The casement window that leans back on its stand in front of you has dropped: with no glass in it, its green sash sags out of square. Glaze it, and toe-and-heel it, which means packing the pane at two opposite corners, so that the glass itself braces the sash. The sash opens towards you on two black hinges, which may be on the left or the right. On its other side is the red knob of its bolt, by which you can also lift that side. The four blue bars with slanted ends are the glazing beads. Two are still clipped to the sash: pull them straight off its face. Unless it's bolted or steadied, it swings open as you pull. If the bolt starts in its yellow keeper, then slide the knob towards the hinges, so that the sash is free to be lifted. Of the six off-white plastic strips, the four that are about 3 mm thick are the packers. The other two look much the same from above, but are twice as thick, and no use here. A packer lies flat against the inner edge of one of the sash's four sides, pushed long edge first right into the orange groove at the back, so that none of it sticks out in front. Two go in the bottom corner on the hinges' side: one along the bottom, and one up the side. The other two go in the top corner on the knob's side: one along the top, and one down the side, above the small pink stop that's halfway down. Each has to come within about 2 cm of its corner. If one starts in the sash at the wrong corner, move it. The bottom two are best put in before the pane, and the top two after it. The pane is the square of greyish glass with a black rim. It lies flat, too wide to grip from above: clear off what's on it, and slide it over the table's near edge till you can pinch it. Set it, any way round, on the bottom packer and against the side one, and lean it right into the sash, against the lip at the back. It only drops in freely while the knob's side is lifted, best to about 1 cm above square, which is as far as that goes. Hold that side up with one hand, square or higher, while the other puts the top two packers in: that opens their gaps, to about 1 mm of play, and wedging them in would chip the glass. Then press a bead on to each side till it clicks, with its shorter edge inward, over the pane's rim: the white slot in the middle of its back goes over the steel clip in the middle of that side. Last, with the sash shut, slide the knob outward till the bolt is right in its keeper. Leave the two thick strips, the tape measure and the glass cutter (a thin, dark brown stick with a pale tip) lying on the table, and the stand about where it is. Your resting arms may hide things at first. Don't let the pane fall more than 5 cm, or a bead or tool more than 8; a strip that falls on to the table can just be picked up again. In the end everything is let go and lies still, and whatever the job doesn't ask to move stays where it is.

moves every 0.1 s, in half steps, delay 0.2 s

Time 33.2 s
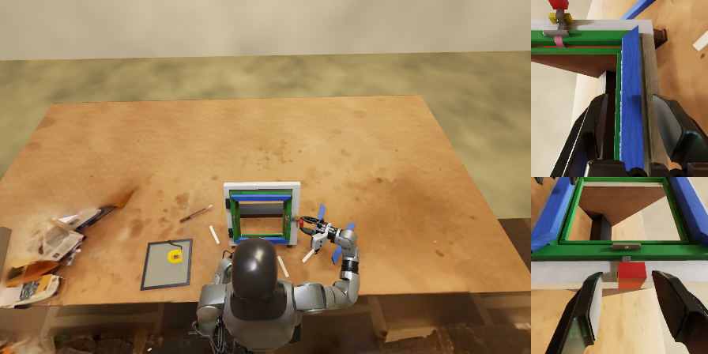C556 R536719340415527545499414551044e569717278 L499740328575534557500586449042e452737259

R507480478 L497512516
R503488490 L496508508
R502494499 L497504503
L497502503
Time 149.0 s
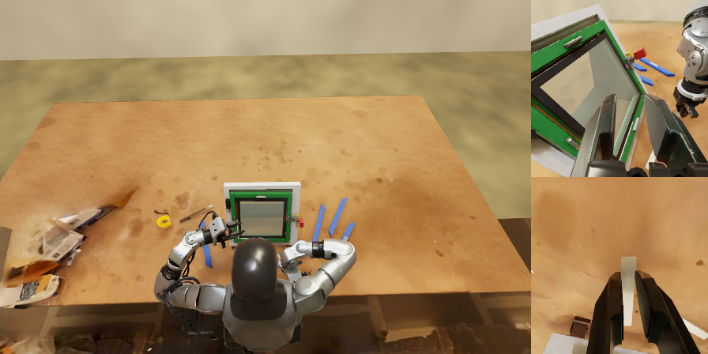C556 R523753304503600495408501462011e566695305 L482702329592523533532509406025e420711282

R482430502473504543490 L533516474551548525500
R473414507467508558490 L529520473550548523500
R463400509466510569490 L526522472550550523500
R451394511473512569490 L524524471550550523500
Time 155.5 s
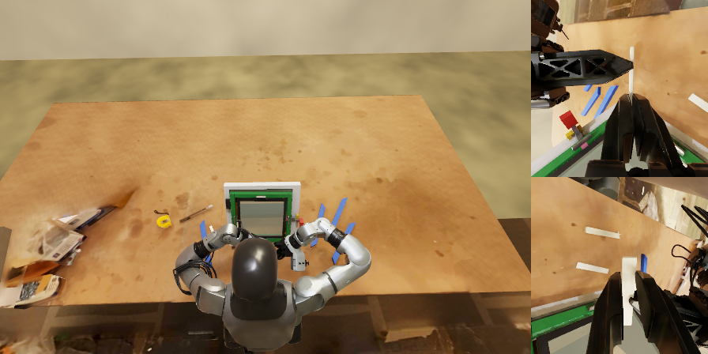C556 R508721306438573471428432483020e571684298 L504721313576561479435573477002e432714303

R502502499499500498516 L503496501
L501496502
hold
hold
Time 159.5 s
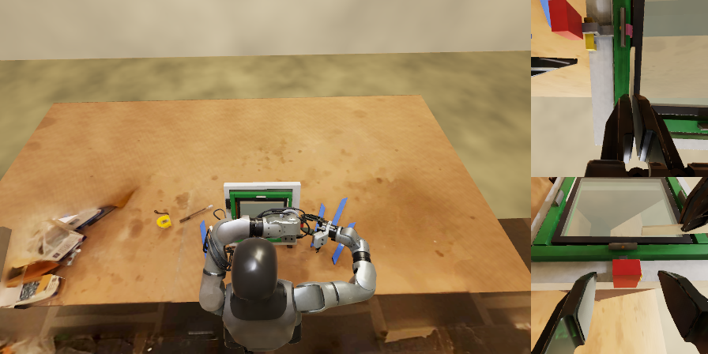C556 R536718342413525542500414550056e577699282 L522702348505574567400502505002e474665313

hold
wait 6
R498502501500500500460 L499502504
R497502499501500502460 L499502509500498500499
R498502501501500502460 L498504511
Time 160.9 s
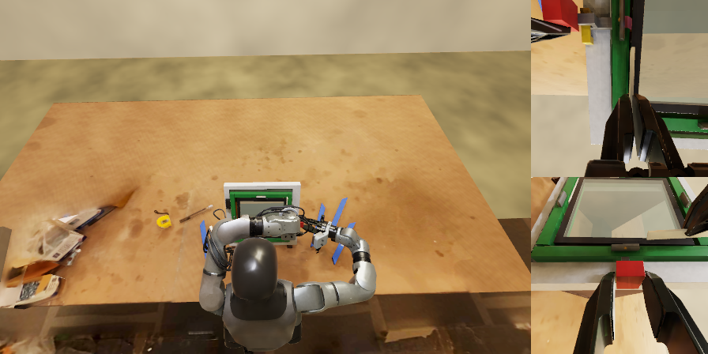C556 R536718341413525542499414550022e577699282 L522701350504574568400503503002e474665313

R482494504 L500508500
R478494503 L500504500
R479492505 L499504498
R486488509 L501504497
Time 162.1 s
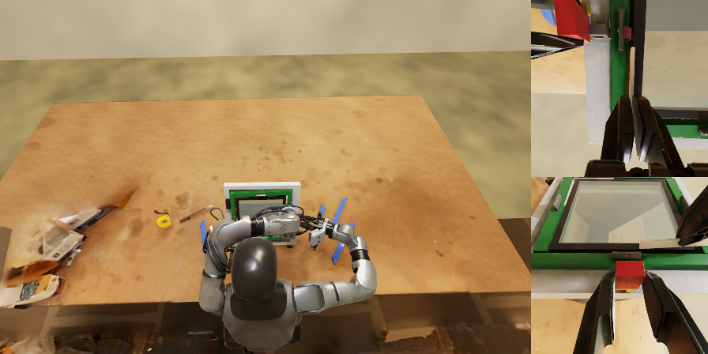C556 R533715343413526541498414550022e577698283 L522701351504573568400503503002e474662310

R497492510 L501506497
R497492510 L501506497
R497492510 L501504497
R496492508
R497492510
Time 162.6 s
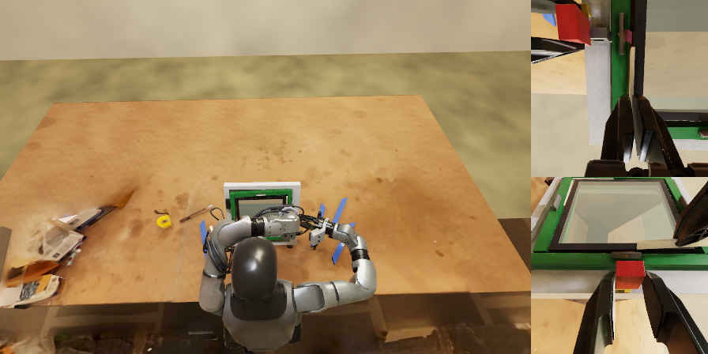C556 R533715343413526541498414550022e577698283 L522702351504574568400503503002e474662310

R497492510
R496492508
R497492510
R497492510
R496492508
R497492510 L499500503
R497492510 L499500504
R497492510 L500502513
R496492508 L500506519
R497492510 L501512510
R497492510 L501514502
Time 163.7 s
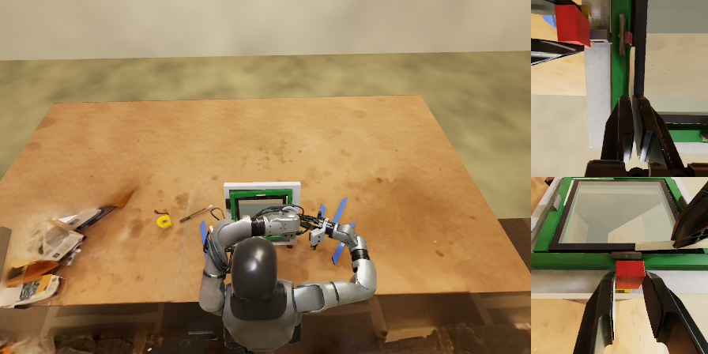C556 R533715343413527541498414550022e577698283 L522703352504574567400503503002e475662311

R497492510 L499508503499502503499
R497492510 L500506506494502502499
R497492510 L501506508490502501499
R497492510 L501506508488502502499
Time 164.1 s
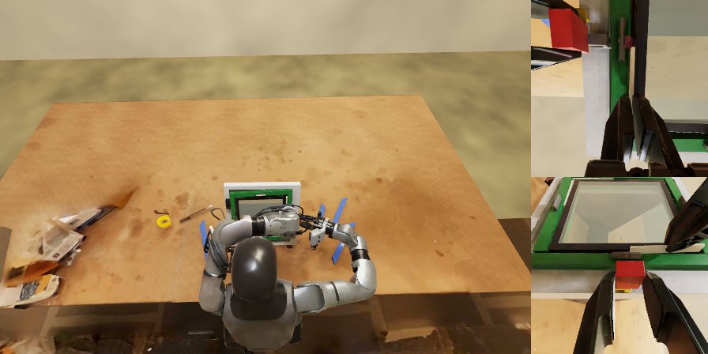C556 R533715343413527541498414550022e577698283 L522705353504575566400503502002e475663311

R497492510 L500502506492502501499
R497492510 L499502504
R496492508 L501504504
R496492508 L499504504
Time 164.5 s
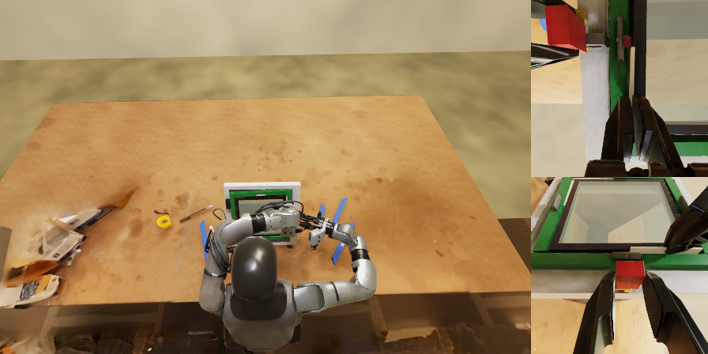C556 R533715343413527541498414550022e577698283 L522705353503579562400502503002e476664312

R497492510 L501504504
R497492510 L499504504
R497492510 L499504504
R496492508 L501504504
R496492508 L499504504
R497492510 L499504504
R497492510 L499504504
R496492508 L501504504
R496492508 L499504504
R497492510 L499504504499498498529
R497492510 L501504504499498498529
R497492510 L501504504501500497520
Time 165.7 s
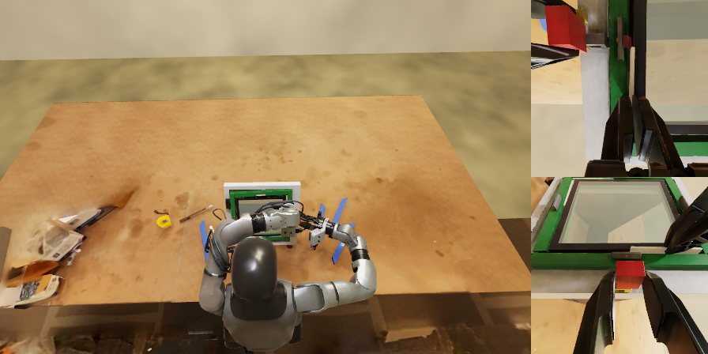C556 R533715343413527541498414550022e577697283 L522705353503579562400501503006e476664312

R496492508 L494504506
R496492508 L491502505
R497492510 L492502507
R497492510 L492502507
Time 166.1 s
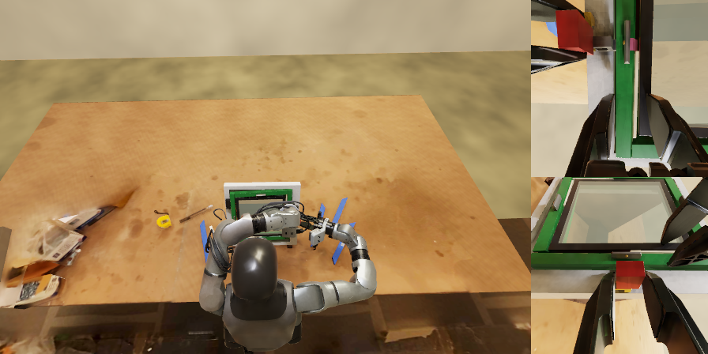C556 R533715343413527541498414550022e577697283 L523705353506579561400503505029e476664312

R496492508 L492498501
R496492508 L491492492
R497492510 L494486481
R497492510 L499480471
R498496507 L503478465
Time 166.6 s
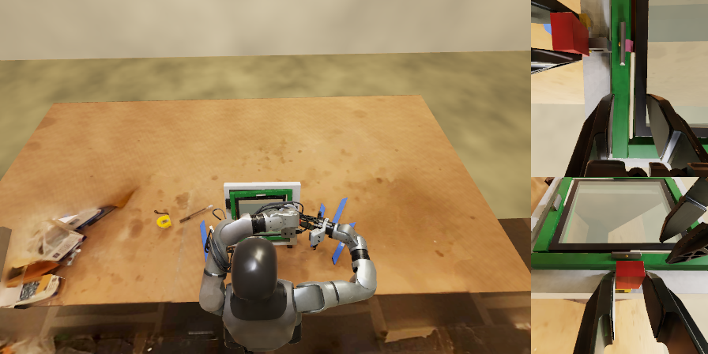C556 R533715343413527541498414550022e577697283 L522705352504579562400502504029e475664312

R498498505 L501478466
R497502503 L501486478
R498504501 L501492489
R498504501 L501496497e504486488
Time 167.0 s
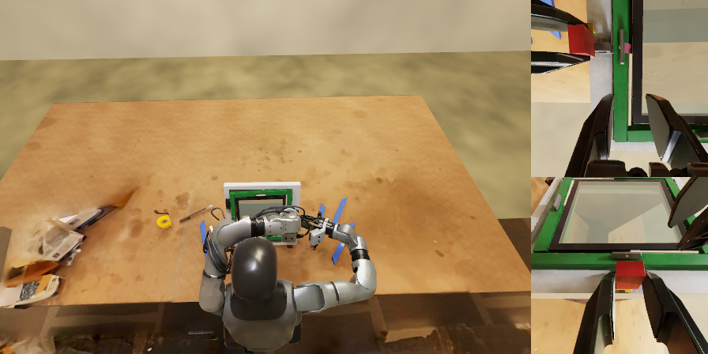C556 R533716343413527541498414550022e577698283 L522702347504578562400502504029e474661310

R496504501 L501494497e504486486
R496504501
R496504501
R497502503
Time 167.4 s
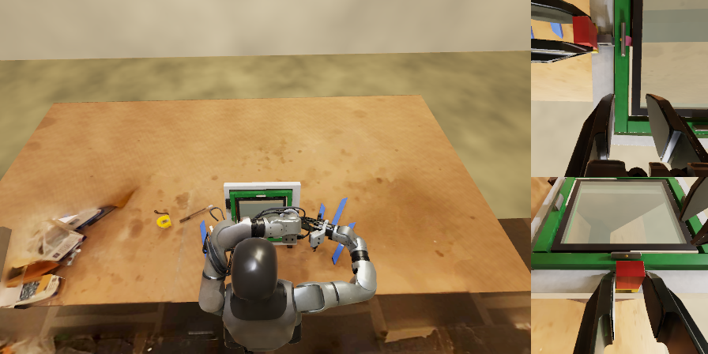C556 R533717342413526542498414550022e577698282 L522701346504578562400503503029e475659308

R498500505
R498498505
R498496505
R498496505
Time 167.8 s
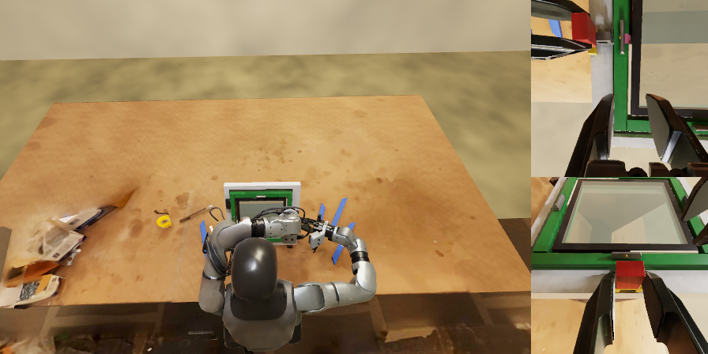C556 R533718342413526542498414550022e577699282 L522701346504578562400502503029e475659308

R498496505
R498496507
R498496505
R498496507
R498496507
R498496507
R498496507
R498496507
R498496507 L498512507500500500471
R498496507 L498526513498500501471
R498496507 L498536518500498500485
R498496507 L500536519
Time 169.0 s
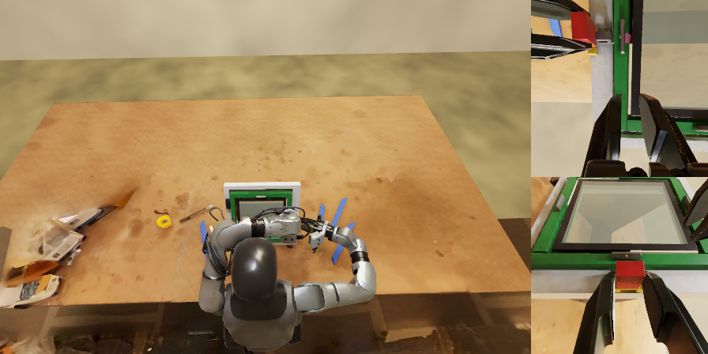C556 R533718341413526542498414550022e577699281 L522703347504579561400503503000e475660309

R498496507 L498528520
R498496507 L500524517
R498496507 L500516517
R498496507 L500510519
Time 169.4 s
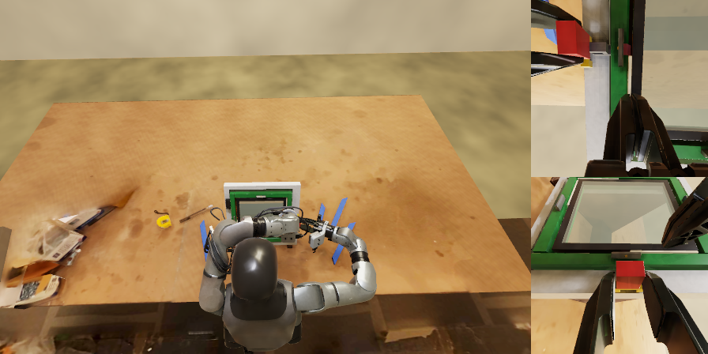C556 R533718341413526542498414550022e577699281 L522708349504579561400503503000e475662310

R498496507 L500504513
R498496507 L499502509
R497492510 L498494494
R497490510 L499486477
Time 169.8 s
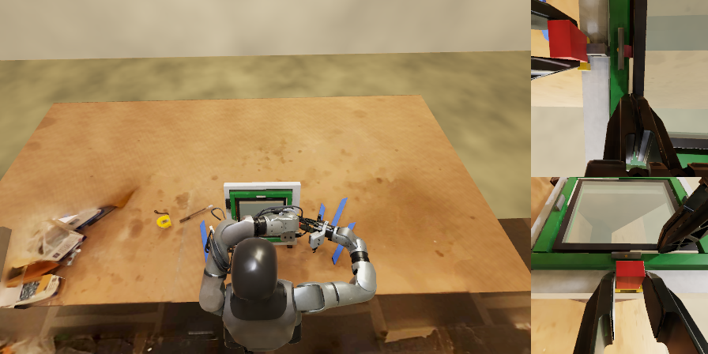C556 R533718341413526542498414550022e577699282 L522710351504579561400502503000e476663311

R498486511 L498480463
R498484511 L502478455
R498488511 L502486468
R497490510 L501494485
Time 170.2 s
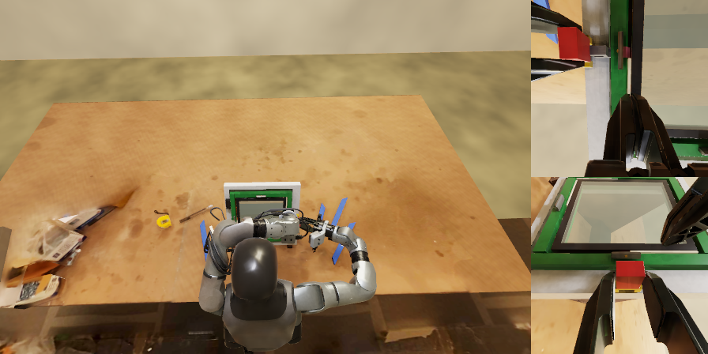C556 R533717342413526541498414550022e577699282 L522706347504578563400502503000e475661310

R496492508 L501500496
R496494508
R496494508
R498494507
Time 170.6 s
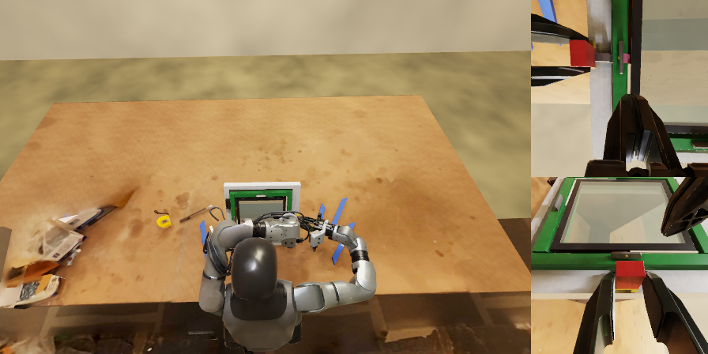C556 R533717342413526541498414550022e577698282 L522706345504578562400502503000e475660309

R498494507
R496494508
R498494507
R496494508
R498494507
R498494507
R496494508
R498498505501502504524 L489496498493504498500
R497502503501502504524 L479494494488506496500
R497506497501500502519 L458492489483508493500
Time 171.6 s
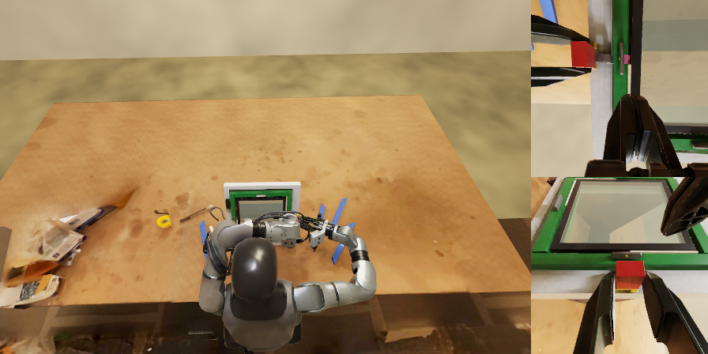C556 R533717343413525542499414550026e577699282 L521705345504579562400503503000e472660309

R499512492 L448492484480512492500
R500508494 L420492487488510496500
R499504496 L403494489496508501500
R506494481 L401496496507504508500
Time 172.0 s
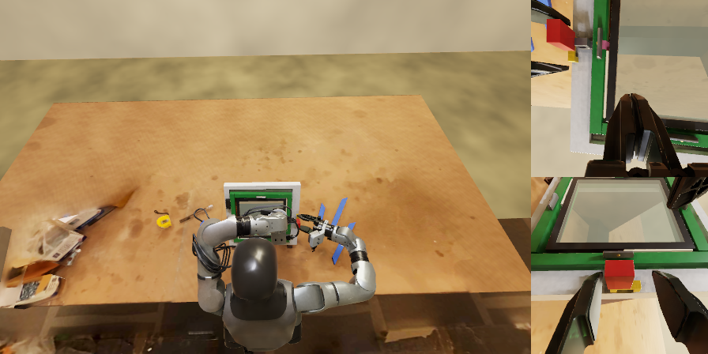C556 R533718342413524542500413550044e577699281 L510702345510584554401510504000e460658309

R510482463 L410498501515500514500
R486482448494494506500 L432502504515500514500
R460482446490490514500 L446504508515498512500
R419502443473488520500 L473504507509500508500
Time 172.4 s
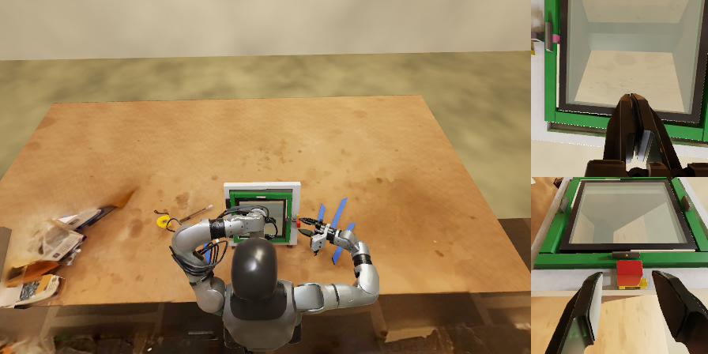C556 R534717337413526542499415552044e578696278 L493701345507581558400507503000e446658305

R393518441459488522500 L489502504504500505500
R386530446447494518500
R397540451443500511500
R415542461441506501500e498522505
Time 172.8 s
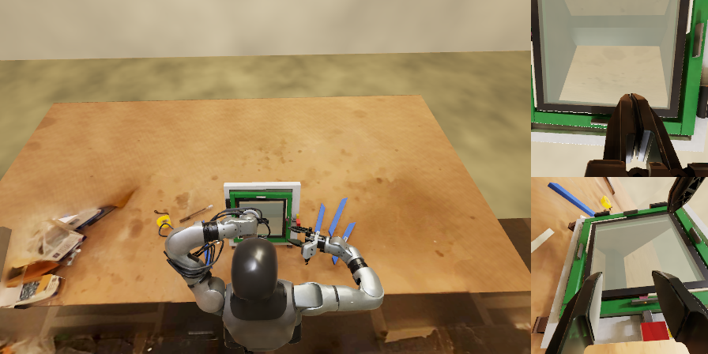C556 R517718327408522531505427568044e578694276 L490701346505579561400504502000e443659304

R430544467442508497500e495528510
R446546472444510490500
R455546473446510485500
R466550474447512482500
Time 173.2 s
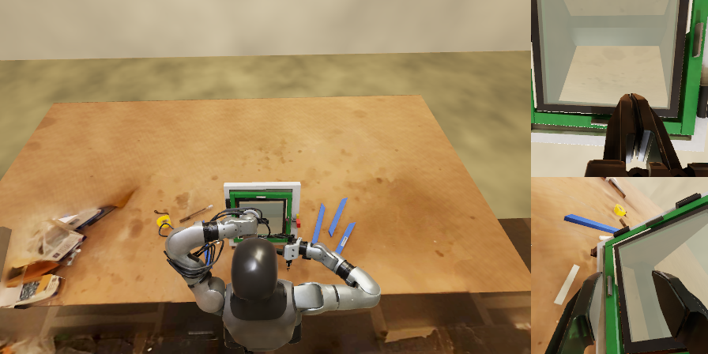C556 R504724322409532527509451587044e578697278 L490701346504579561400504503000e443658304

R472552474449512480500
R480556471450512477500
R485558469453512474500
R493562467455514469500
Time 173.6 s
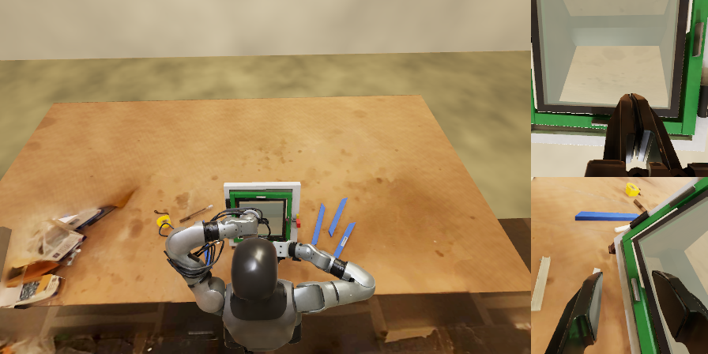C556 R498730320415548524512474596044e575700285 L490701346504579561400503503000e443658304

R497564465458514464500
R505570465462512456500
R514576466465510448500
R521574476472510444500
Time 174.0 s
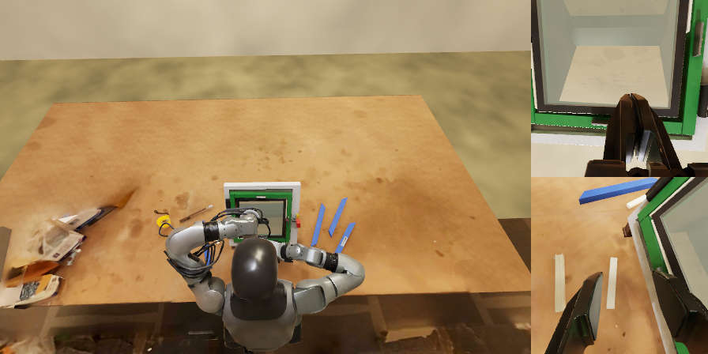C556 R496737317425564519518491598044e571704294 L490701346504579561400503503000e443658304

R525570485477510445500
R525556492482506453500
R524544496487504462500e466480537
R516526497492502477500e484478522
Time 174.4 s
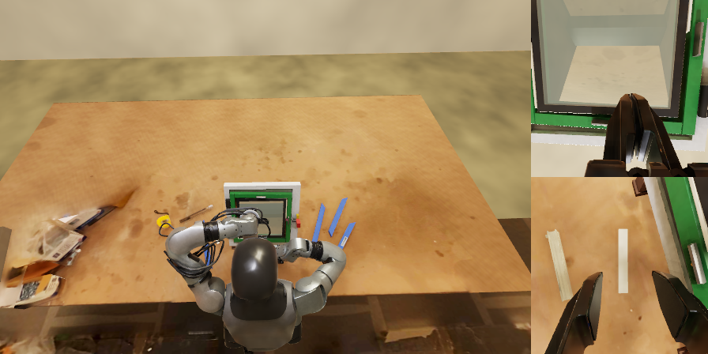C556 R498748315451586513524499597044e560707306 L490701346504579561400503503000e443658304

R508514491495500491500
R501508489
R498502494
R497502497
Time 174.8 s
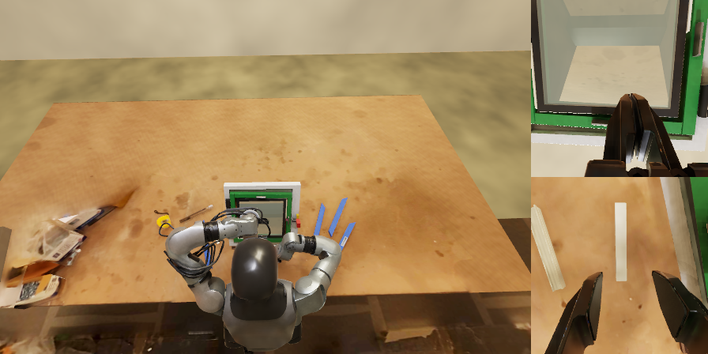C556 R500751316460591511525499597044e557705309 L490701346504579561400503503000e443658304

R497502497
R497502497
R497502497
R497502497
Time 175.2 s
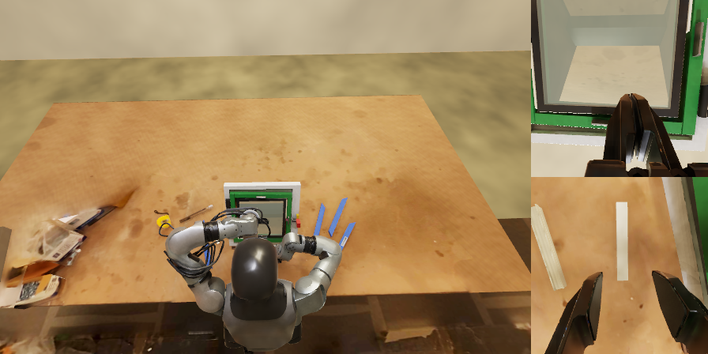C556 R500751315460591511525499597044e557705309 L490701346504579561400503503000e443658304

R497502497
R497502497
hold
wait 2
R498516501498500501487
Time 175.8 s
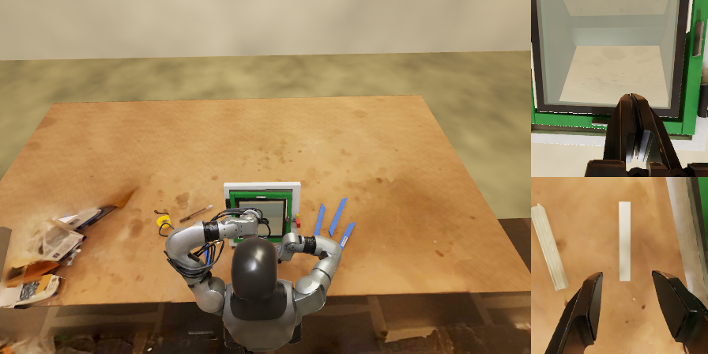C556 R500751315460591510524500597044e557705309 L490701346504579561400503503000e443658304

R498530501498500501487
R499536504500502500493
R500532506
R499526504e503500497
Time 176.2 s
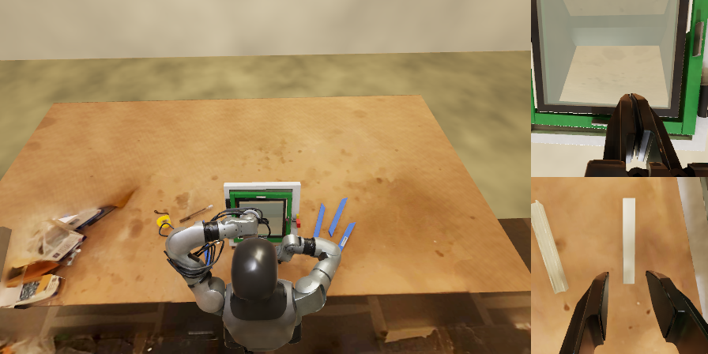C556 R500754314459591509524501597033e557707308 L490701346504579561400503503000e443658304

R501522504e504496499
R501514502
R506512498
R509512497
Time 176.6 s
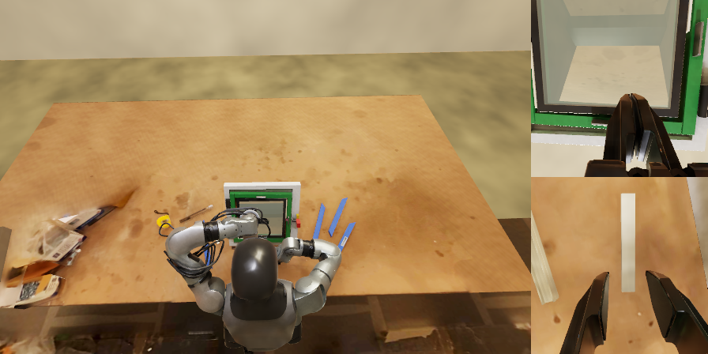C556 R498757315457590510524501597033e557708308 L490701346504579561400503503000e443658304

R508510497
R508510499
R510510499
R509510497
R509510497
R509512497
R509512497
R509510497
R509510497
R509510497
R509512497498500494468 L504492501499492490523
R509512497498500494468 L508482499495486480523
R511506496500500494482 L516468499488474466516
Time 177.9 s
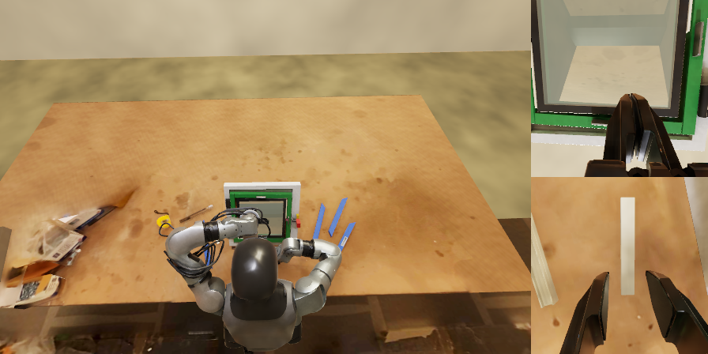C556 R498757315457590510524501597026e557708308 L490701346504579561400503503003e443658304

R513500495500500494490 L520458497483466455500
R514500497500500494490 L525448498480460448500
R513502500500502494490 L527442497478458442500
R510482499 L527438497475456441500
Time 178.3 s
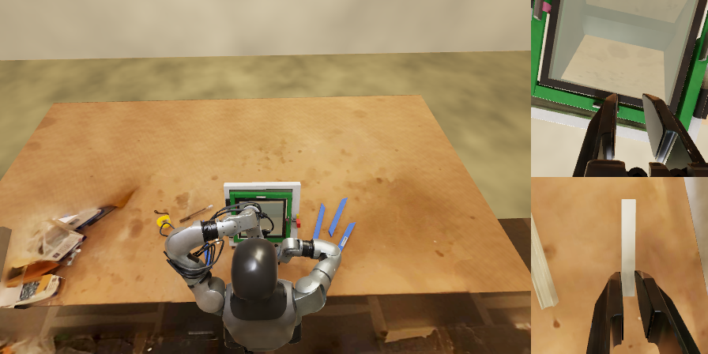C556 R498757315457590511524500597011e557708308 L492696346510581557403522486023e443658303

R508464499 L526438495473456439500
R503440503501498504490 L528438495473456439500
R502428506505498509490e518446509 L530438494471458440500
R503406522518494521490e539440491 L534438495471458440500
